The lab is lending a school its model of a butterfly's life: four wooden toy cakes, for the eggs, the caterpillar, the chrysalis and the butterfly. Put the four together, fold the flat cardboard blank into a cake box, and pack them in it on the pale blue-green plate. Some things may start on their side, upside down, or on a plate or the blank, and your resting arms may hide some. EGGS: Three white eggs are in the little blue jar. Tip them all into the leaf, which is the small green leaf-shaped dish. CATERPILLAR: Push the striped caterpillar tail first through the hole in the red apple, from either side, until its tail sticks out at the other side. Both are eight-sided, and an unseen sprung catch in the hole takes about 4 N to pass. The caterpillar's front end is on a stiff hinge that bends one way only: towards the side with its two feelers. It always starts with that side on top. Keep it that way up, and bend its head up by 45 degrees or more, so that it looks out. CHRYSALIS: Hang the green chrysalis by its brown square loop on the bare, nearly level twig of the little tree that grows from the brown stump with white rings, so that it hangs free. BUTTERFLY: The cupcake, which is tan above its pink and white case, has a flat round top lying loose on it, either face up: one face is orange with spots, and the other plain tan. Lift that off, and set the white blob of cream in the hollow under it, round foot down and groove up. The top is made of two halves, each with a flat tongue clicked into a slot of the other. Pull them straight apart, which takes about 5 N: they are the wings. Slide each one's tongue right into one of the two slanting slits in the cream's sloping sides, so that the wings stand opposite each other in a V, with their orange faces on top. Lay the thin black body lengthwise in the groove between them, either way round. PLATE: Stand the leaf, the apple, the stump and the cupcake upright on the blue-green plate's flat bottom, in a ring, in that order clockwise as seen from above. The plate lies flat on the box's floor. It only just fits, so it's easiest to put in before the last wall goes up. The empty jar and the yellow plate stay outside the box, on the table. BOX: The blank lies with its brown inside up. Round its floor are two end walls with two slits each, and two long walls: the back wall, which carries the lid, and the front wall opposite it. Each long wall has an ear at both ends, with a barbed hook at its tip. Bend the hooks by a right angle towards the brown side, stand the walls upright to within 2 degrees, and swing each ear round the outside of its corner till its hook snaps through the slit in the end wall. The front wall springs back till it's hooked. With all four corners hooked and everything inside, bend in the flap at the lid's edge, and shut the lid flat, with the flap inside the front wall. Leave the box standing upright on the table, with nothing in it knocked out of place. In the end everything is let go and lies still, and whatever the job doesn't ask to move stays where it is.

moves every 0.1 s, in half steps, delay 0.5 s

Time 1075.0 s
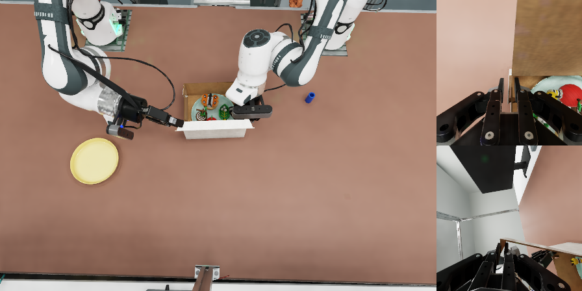C571 R472662325595507469500598522011e405579436 L525714346501596472400500497020e588579431

hold
R481500507 L497476507
R461498513 L497448514
R452498503499496510500 L485434536497500499500
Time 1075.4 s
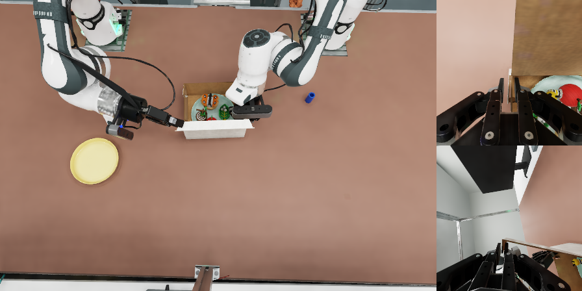C571 R473662325595507469500598521011e405579437 L524714346501596472400500497020e588579431

R444496491497490518500 L472428556493500500500
R453494485497490518500 L471444559493498500500
R469496475499490520495 L465466572491496501495
R488500467500488522495 L464486573491494501495
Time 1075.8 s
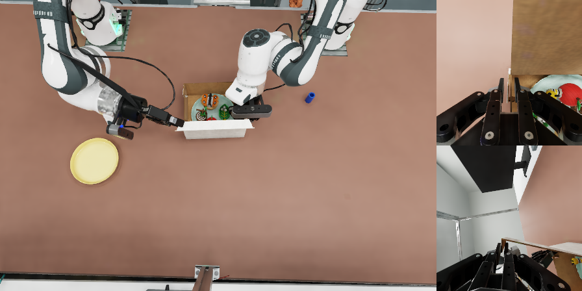C571 R471662325595509470498598521011e404579437 L524712347501596472400500498020e589578432

R500504462501486523495 L458496575488494500495
R502508466500490519500 L471500554491494501500
R501516461501490521500 L466498555491494501500
R500526460502488525500 L465494556488494500500
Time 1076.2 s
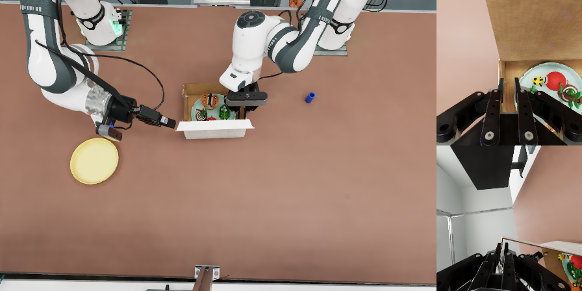C571 R465662324595517474488597519011e402578436 L518704354501595469400501500019e591575437

R501530454502486529490 L457494563487494501500
R503528460501488523494 L469494551489496502500
R508528461502488525494 L464492554489496502493
R512532466501486528500 L462492553488494500493
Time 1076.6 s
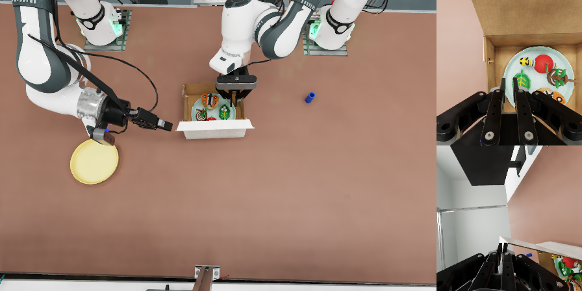C571 R465659321595525479478596516006e402578435 L511704364501594466400501499014e590574441

R512532466502484529500 L455492560487494501493
R510528472503488524500 L461490546489494502500
R518528476503488524500 L453490549489496502500
R526530485503486527500 L448490548487494501500
